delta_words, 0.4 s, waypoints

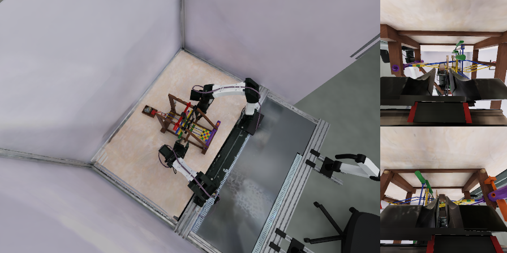R 63 1181 413, -12 96 -27, 88 -2 -47, 16. L -27 1187 246, 33 70 63, -88 0 47, 36. Camera 1298, 1 96 28, 100 -1 0

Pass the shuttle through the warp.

R right 0 close 16 L right 1 down 4 near 1 tipaway 0 close 1
